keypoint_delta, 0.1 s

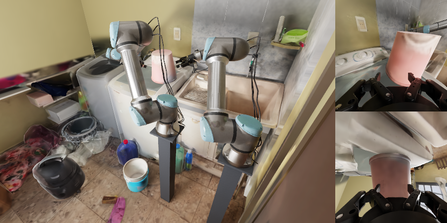R 71 423 1345, -93 36 1, 2 9 -100, 88. L -197 438 1378, 85 42 31, 34 0 -94, 87. Camera 1442, 0 56 83, 100 0 0

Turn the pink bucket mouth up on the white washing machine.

R496501501501499500501499500 L503500501501500496498499504
